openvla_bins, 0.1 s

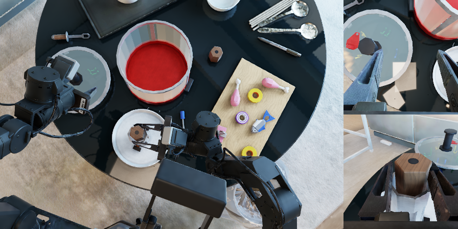R -90 50 824, -98 -18 3, 18 -97 16, 38. L -224 -76 781, 27 -45 85, 91 42 -7, 64. Camera 960, 0 -16 -99

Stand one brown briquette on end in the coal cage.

128 128 128 129 128 127 137 128 128 128 128 128 128 165
